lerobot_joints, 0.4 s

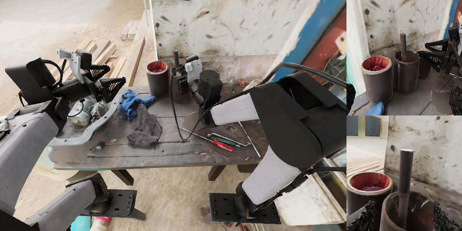R joints 24 98 41 59 1 -8, 440 -36 226, 92 39 3, 38 -91 15, 59. L joints 21 56 39 6 63 9, 308 188 301, 74 -67 -10, -67 -74 2, 94. Camera -67 -17 575, 62 4 -78, 4 -100 -2
{"right_j1.pos": 24.4, "right_j2.pos": 97.6, "right_j3.pos": 40.6, "right_j4.pos": 58.6, "right_j5.pos": 1.1, "right_j6.pos": -7.7, "right_grip.pos": 63, "left_j1.pos": 21.3, "left_j2.pos": 56.0, "left_j3.pos": 38.7, "left_j4.pos": 5.6, "left_j5.pos": 62.6, "left_j6.pos": 9.3, "left_grip.pos": 100}

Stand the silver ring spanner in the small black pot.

{"right_j1.pos": 18.8, "right_j2.pos": 79.4, "right_j3.pos": 44.8, "right_j4.pos": 8.2, "right_j5.pos": -8.7, "right_j6.pos": -20.9, "right_grip.pos": 58, "left_j1.pos": 21.3, "left_j2.pos": 56.0, "left_j3.pos": 38.7, "left_j4.pos": 5.6, "left_j5.pos": 62.6, "left_j6.pos": 9.3, "left_grip.pos": 100}
